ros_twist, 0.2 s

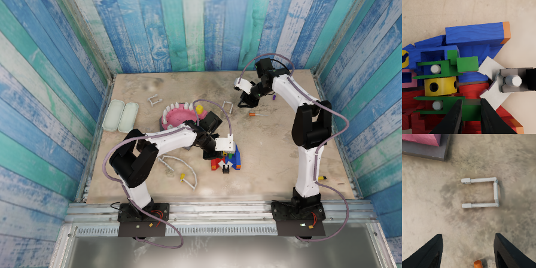R 468 -114 110, 20 49 -84, 94 -34 3, 45. L 222 -10 62, -3 -50 -86, -100 9 -2, 17. Camera -176 59 924, 50 1 -86, -1 -100 -2

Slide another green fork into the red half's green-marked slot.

right_twist: {linear: {x: 0.053, y: 0.015, z: -0.019}, angular: {x: -0.07, y: -0.14, z: 0.05}}
right_gripper: {position: 0.045}
left_twist: {linear: {x: 0.003, y: 0.000, z: 0.000}, angular: {x: 0.02, y: 0.00, z: -0.07}}
left_gripper: {position: 0.002}
